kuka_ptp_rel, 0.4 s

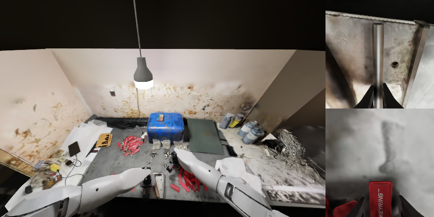R joints -31 -18 61 62 55 9 67, 537 -53 15, -1 1 -100, 66 75 0, 36. L joints 37 46 -87 -94 -59 -23 56, 388 168 45, 1 0 -100, -7 100 -1, 10. Torso joints -60. Base. Camera 153 61 940, 81 0 -58, 0 -100 0

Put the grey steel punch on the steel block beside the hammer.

R: PTP_REL {A1 -0.08, A2 0.23, A3 0.20, A4 -0.53, A5 0.40, A6 0.00, A7 -0.51}
R: GRIP(35.6)
L: PTP_REL {A1 -0.19, A2 -0.35, A3 -0.11, A4 0.82, A5 -0.34, A6 0.00, A7 -0.42}
L: GRIP(4.5)
